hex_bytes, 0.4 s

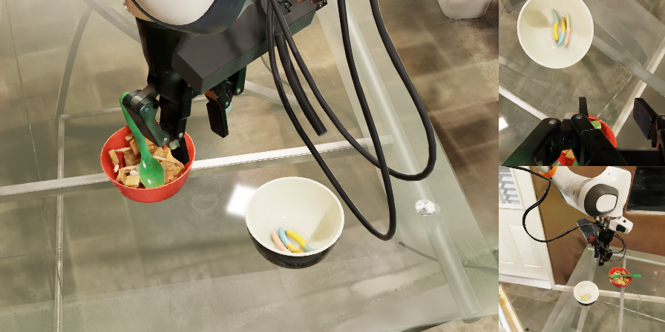R -51 541 527, 9 99 -6, -71 2 -70, 50. Camera 721, 0 74 67, 100 0 0

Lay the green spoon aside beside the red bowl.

5B17C88997DA7A29516C6
